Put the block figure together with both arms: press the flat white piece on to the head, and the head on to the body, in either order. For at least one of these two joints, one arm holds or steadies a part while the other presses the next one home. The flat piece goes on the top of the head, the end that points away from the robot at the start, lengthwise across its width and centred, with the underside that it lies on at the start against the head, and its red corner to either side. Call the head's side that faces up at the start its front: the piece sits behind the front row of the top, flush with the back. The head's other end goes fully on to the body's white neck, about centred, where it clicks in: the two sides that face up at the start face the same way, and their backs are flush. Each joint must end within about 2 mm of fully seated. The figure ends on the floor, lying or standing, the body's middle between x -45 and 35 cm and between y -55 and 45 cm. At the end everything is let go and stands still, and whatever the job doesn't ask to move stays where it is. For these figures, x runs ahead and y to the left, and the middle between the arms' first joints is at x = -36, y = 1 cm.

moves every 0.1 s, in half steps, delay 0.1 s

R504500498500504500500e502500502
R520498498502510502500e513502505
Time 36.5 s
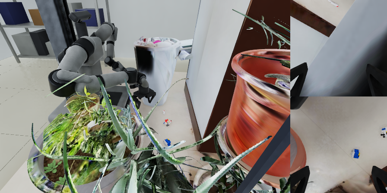C535 R501636420500600500575500566090e429567367 L486640511580560492479540589089e431553573

R537502492505522506500e527506511
R555498490505534508500e540506516
R564496493505540510500e553502523
R568494499503544514500e564496531
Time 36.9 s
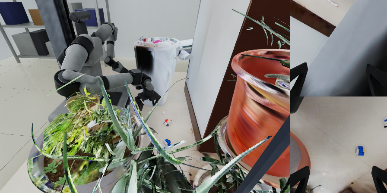C535 R509638416493600503588504547090e435567369 L486640511580560492479540589089e431553573

R569492503502546516500e570490539
R567486507498544516500e575480546
R562482512496542517500e574472555
R556476512492542515500e571464559
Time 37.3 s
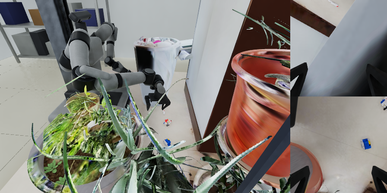C535 R519639414481598505597518515090e447564377 L486640511580560492479540589089e431553573

R550468513489540513500e563460560
R542464514489534509500e554460559
R535464512489528507500e542462552
R525468511490520505500e531470543
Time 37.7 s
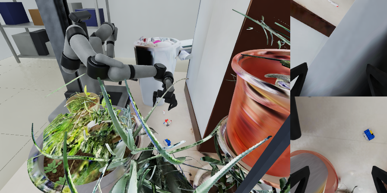C535 R526635414474596503596526490090e457559386 L486640511580560492479540589089e431553573

R517478510494512503500e519480528
R509486509e507490513
R503494506
R500498504
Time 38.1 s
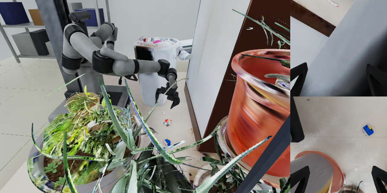C535 R528632415472596502594528482090e460555391 L486640511580560492479540589089e431553573

R502498504
R502498504
R502498504
R502498504
R502498504
R500498504
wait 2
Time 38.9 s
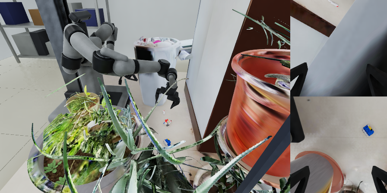C535 R529632415472596502594528482090e461556391 L486640511580560492479540589089e431553573

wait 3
R505500506500500498500e502502500
R520502516501498494500e506512503
R540510532503494488500e515530510
R558516552506492481500e522546518
R567526563508494477500e527564523
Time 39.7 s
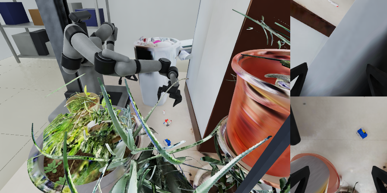C535 R534631419478597503596522484090e463559393 L486640511580560492479540589089e431553573

R576528568509498475500e527578529
R584526568511504471500e526588535
R585530561515508470500e521594542
R579536548517516470500e513602547
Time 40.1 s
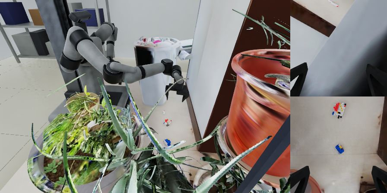C535 R551633431498600509599504484090e467573399 L486640511580560492479540589089e431553573

R571544529515524474500e505606552
R559556506516534478500e498608559
R543572485516540484500e491604563
R520596458513546493500e481600564
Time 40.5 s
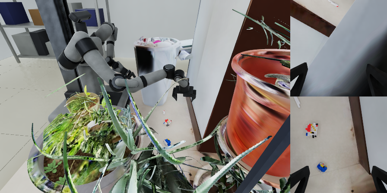C535 R567641434522596518591486462090e468594410 L486640511580560492479540589089e431553573

R493620438510550501500e473592565
R465638431507550507500e467584566
R439648432505548514500e465576564
R417652434504546520500e464564560
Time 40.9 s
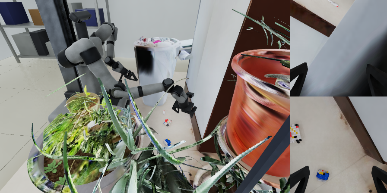C535 R563663419526596513573489432090e463610422 L486640511580560492479540589089e431553573

R402646446501540524500e466552556
R397632459499534524500e467542550
R405608474500528520500e472532541
R422582482500520516500e477524531
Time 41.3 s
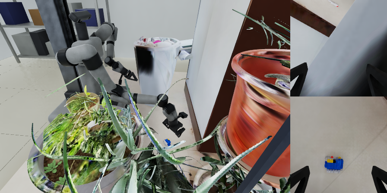C535 R545688408514599508554499416090e457619431 L486640511580560492479540589089e431553573

R449552491499510512500e486512520
R479522496498504504500e495504509
hold
hold
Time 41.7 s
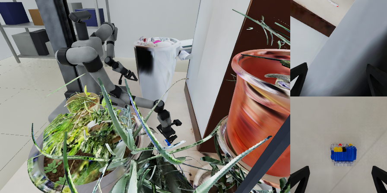C535 R538695407510599508550502414090e455621434 L486640511580560492479540589089e431553573

hold
hold
hold
L502502498e502502500
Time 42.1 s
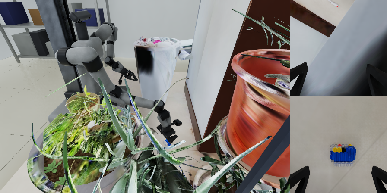C535 R538695407510599507550501414090e455621434 L486640511580560492479540589089e431554573

L509506491500504498500e510512501
L522514482502506498500e520524500
L535522472504510496500e530538499
L540532460502512496500e540552496
L549534449501512494500e545564491
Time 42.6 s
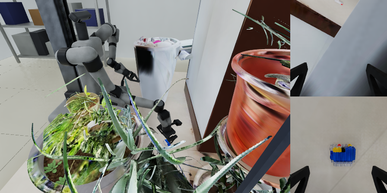C535 R538695407510599507550501414090e455621434 L493642506582556487487540591089e436561573

L562536439501510492500e549576485
L575530428499508490500e552588478
L594522422499504486500e551594468
L606512418496498484500e550600459
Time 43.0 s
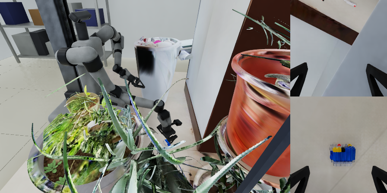C535 R538695407510599507550501414090e455621434 L502648496583553483492540591089e443572571

L500500500500500500500
L500500500500500500500
L476516537509498507500
L524518514508496499500
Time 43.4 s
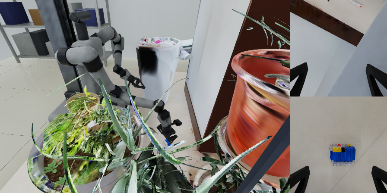C535 R538695407510599507550501414090e455621434 L505650496584553485492538592089e444574571

L501498492
L500498496
hold
hold
L496500484500500500460
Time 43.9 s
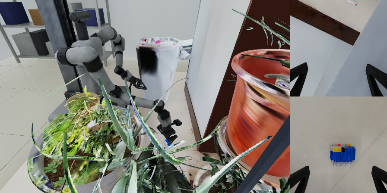C535 R538695407510599507550501414090e455621434 L505650495584552485493538592089e444576570

L493500473500500500460
L490498463498502500461
L489500469498502500481
L489502475e522504484
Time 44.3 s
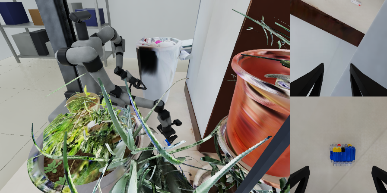C535 R538695407510599507550501414090e455621434 L505649491584552485493539592035e446578568

L492504485e522498484
L503498490
L511492491
L501500488
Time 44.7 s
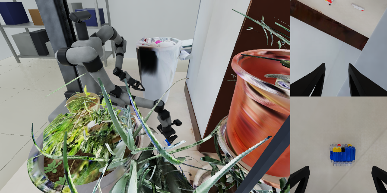C535 R538695407510599507550501414090e455621434 L503650487583553484493539592035e449579567

L499500486
L499502490e521498486
L499502494e519494488
L504498500
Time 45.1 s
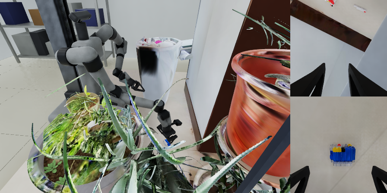C535 R538695407510599507550501414090e455621434 L502650485583553484493539592035e451580565

L508494501
L506498503
L504500504
L504500504
L504500504
L504500504
L504500504
L504500502
